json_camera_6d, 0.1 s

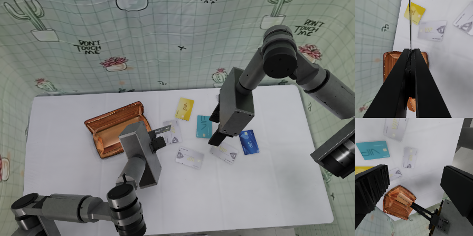R 104 31 674, -27 59 76, -11 76 -64, 70. L -79 53 724, 7 -29 95, 32 91 26, 0. Camera 832, 0 -39 -92
{"right": {"position": [0.104, 0.031, 0.674], "rotation": [0.956, 0.258, 0.140, -0.113, 0.764, -0.636], "gripper": 0.070}, "left": {"position": [-0.079, 0.053, 0.724], "rotation": [0.944, -0.288, -0.159, 0.321, 0.912, 0.256], "gripper": 0.000}}

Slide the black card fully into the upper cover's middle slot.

{"right": {"position": [0.104, 0.031, 0.674], "rotation": [0.956, 0.258, 0.140, -0.113, 0.764, -0.636], "gripper": 0.070}, "left": {"position": [-0.100, 0.043, 0.728], "rotation": [0.943, -0.317, -0.104, 0.333, 0.913, 0.234], "gripper": 0.000}}
